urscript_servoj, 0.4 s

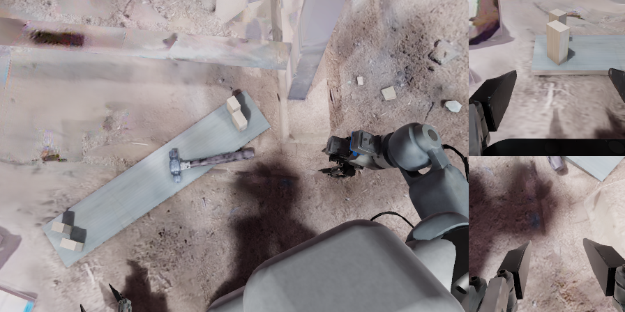R joints -95 66 44 115 -26 -28 -68, 269 -251 190, 29 38 -88, 80 -60 0, 51. L joints 114 -69 -32 -85 -28 -34 -4, 210 404 133, 91 18 -37, 19 -98 0, 83. Camera 113 70 1455, 20 -9 -97, -43 -91 0
servoj([-1.6511, 1.1524, 0.7682, 2.0066, -0.4533, -0.4867, -1.1807]) # right
rq_move(127) # right
servoj([1.9896, -1.2020, -0.5580, -1.4911, -0.4833, -0.5894, -0.0649]) # left
rq_move(46) # left

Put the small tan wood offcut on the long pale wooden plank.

servoj([-1.6867, 1.1820, 0.9080, 1.9785, -0.3954, -0.4914, -1.1627]) # right
rq_move(123) # right
rq_move(47) # left
